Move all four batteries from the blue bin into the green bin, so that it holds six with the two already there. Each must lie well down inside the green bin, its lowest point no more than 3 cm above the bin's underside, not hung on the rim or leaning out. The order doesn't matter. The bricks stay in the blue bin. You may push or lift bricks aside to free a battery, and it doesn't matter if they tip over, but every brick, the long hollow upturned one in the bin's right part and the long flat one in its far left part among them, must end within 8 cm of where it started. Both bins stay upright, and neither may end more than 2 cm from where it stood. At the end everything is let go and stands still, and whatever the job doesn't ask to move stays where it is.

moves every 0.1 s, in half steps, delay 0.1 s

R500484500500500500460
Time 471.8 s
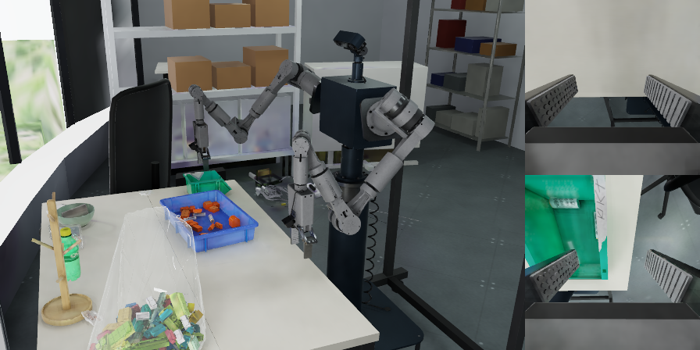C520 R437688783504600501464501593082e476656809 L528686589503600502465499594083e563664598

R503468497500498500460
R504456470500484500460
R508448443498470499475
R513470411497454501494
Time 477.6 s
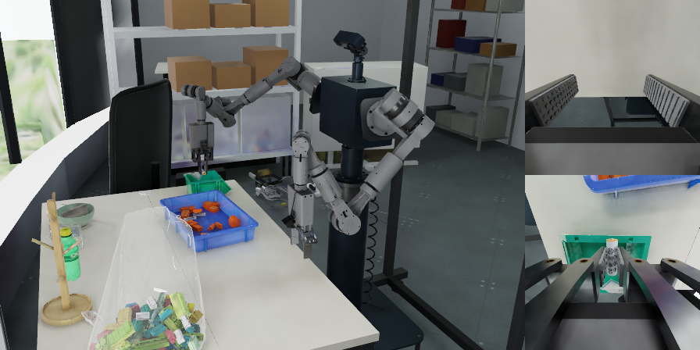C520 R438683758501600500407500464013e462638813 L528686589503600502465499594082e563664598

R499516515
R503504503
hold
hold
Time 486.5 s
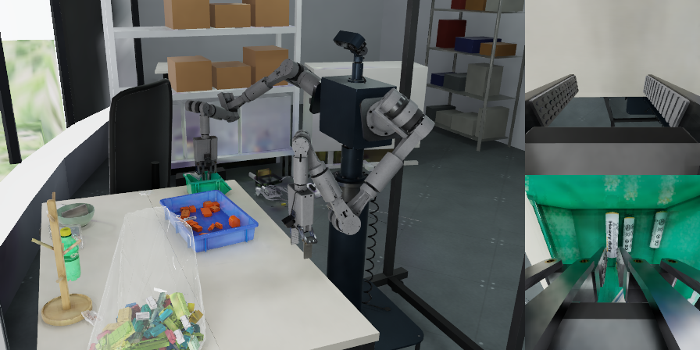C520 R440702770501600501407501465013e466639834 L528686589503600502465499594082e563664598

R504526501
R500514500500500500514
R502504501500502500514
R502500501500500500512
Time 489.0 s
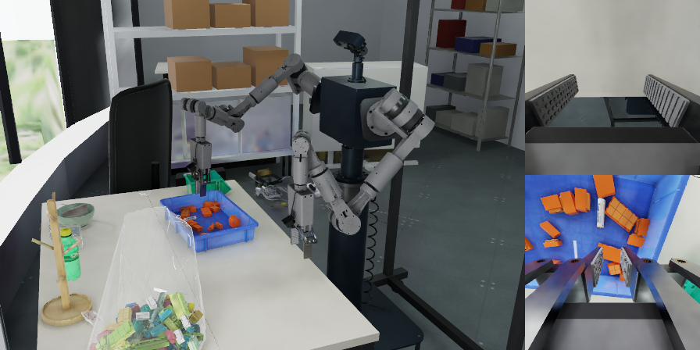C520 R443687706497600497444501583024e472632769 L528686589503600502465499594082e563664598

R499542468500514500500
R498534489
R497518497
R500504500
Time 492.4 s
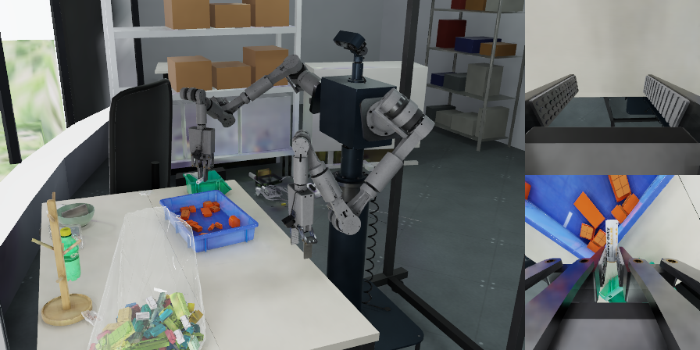C520 R442681735500600497406501533012e462633796 L528686589503600502465499594082e563664598

R514502626502436501490
R514502626503436499492
R512506619504444501495e508496613
R512508608504450501491e515496607
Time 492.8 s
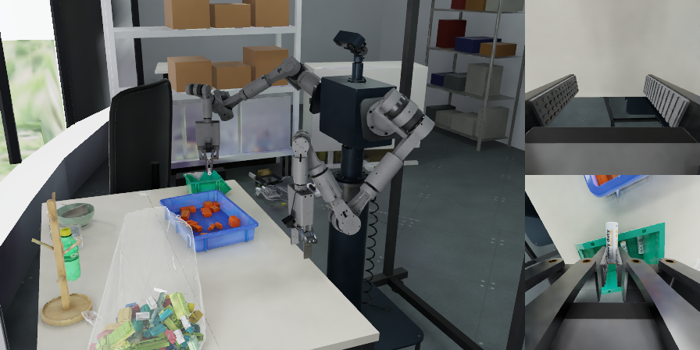C520 R445681761501600499401501483011e460633822 L528686589503600502465499594082e563664598

R510518574502472501488
R503524544502494501488
R502514518500498500488
R501504504
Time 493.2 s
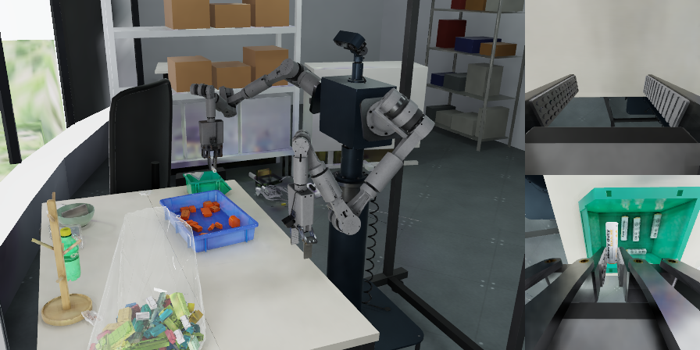C520 R447685774501600500406501465013e463633836 L528686589503600502465499594082e563664598

hold
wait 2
R503516492
R504534484
R507560479499498497490
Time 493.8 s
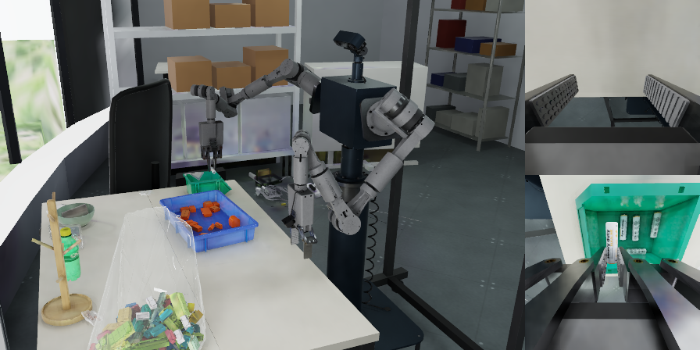C520 R446687773500600500406500465013e464635837 L528686589503600502465499594082e563664598

R509582476
R507574488
R505560498
R504542501
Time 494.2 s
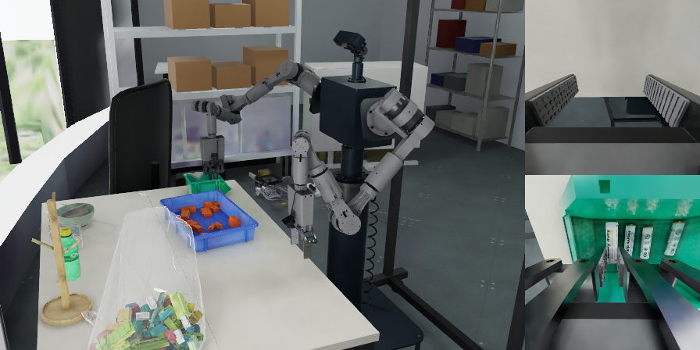C520 R448702770501600499407501464013e468642836 L528686589503600502465499594082e563664598

R504528501
R502514501498500499514
R502504501498500499514
R502502501500500500512
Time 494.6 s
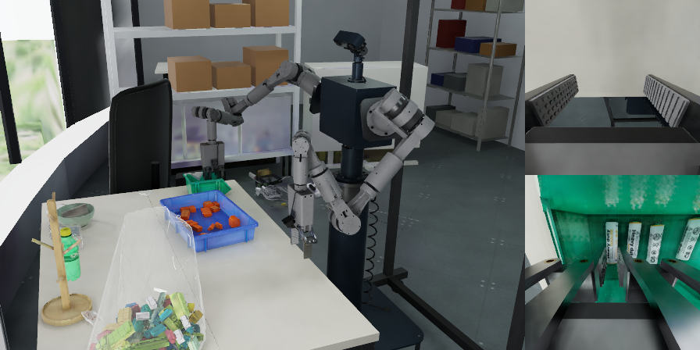C520 R448707770502600499407501464017e470644837 L528686589503600502465499594082e563664598

R500500500500500500505
hold
hold
R500484500
R500468500
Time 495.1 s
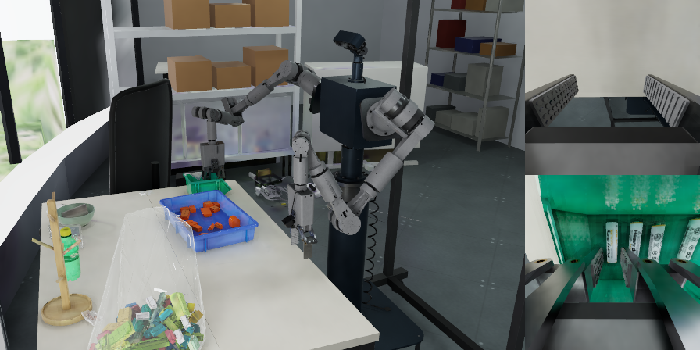C520 R448707770502600499407501464024e470643836 L528686589503600502465499594082e563664598

R498432499
R498400499
R493402478497500501507
R493414459494502500507
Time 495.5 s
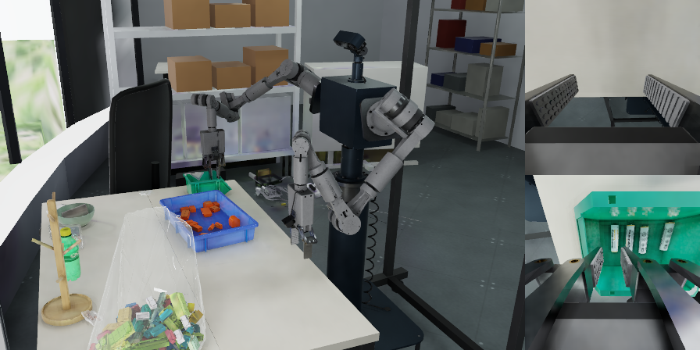C520 R449691770502600499407502464025e465638833 L528686589503600502465499594082e563664598

R491452418488502498506
R490488386484502496500
R494500375483502494500
R495502371483502494500
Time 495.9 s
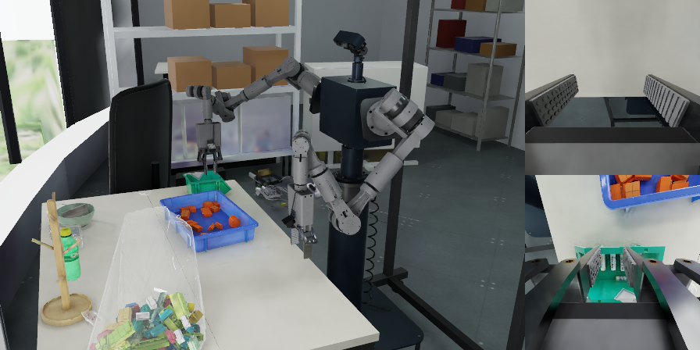C520 R446683751504599489406500467030e461635820 L528686589503600502465499594082e563664598

R495504371482504496500
R497504372482504496500
R497504373483502494500
R497502372481502493500
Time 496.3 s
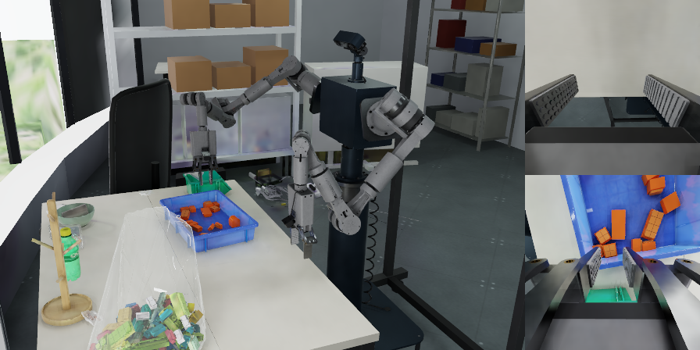C520 R445684723507597476405499470030e463637803 L528686589503600502465499594082e563664598

R497502373483502494500e522504414
R497504373482502496500e525500413
R500504370481502495500
R499506374483502494500
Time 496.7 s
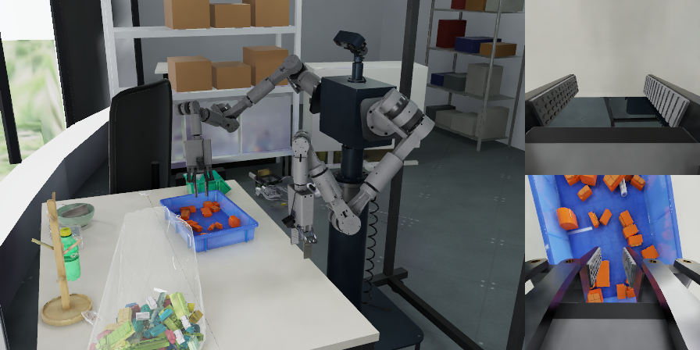C520 R443685695510592463404498471030e467637785 L528686589503600502465499594082e563664598

R502524394489502496500
R505542415492502497500
R509542450
R509534476
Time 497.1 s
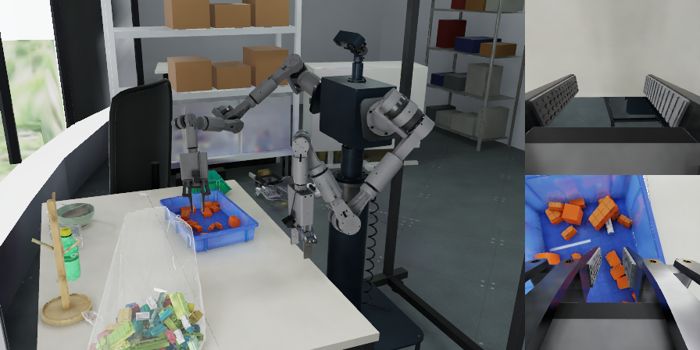C520 R443691674511588455404498473030e472634772 L528686589503600502465499594082e563664598

R503520491
R502504501
hold
hold
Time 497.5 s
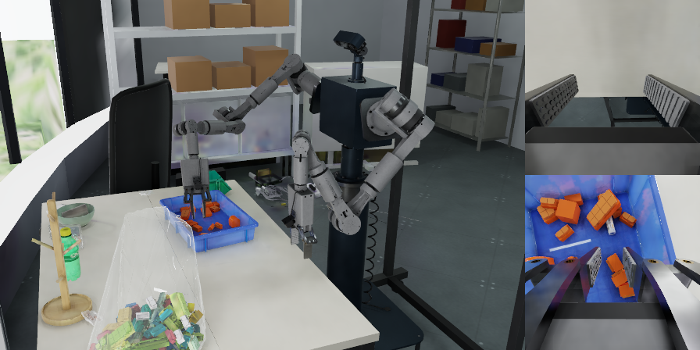C520 R443695672511589455404498473030e473635770 L528686589503600502465499594082e563664598

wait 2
R503510486
R506518472500502500500
R510530461
R512542453500504500500
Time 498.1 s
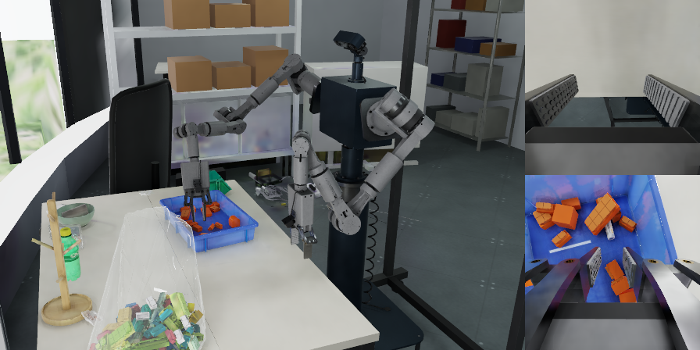C520 R444698668511588454403498474030e475634767 L528686589503600502465499594082e563664598

R514538460
R513532471
R514520473
R516508472
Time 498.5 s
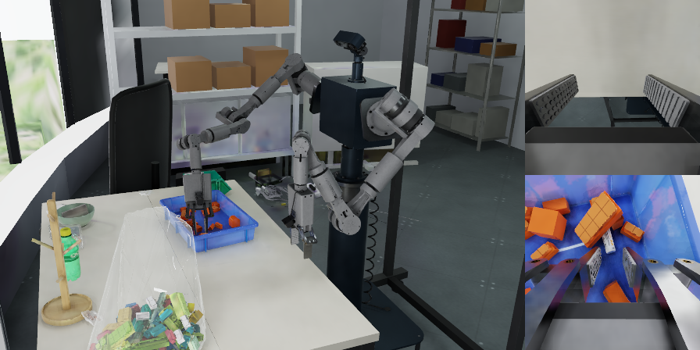C520 R446706660510589455403498476030e478631760 L528686589503600502465499594082e563664598

R513504477
R511506483
R506506489
R503502497
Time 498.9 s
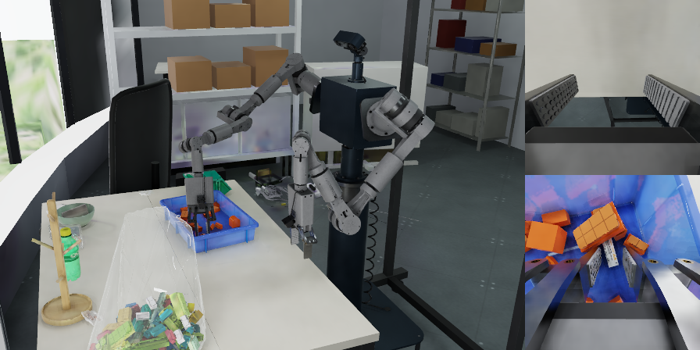C520 R448706655510588454403498476030e480627755 L528686589503600502465499594082e563664598

R500500500500498500470e492492504
R501500498500498500470e492490504
R497500501500500500481
R500500500500500500488
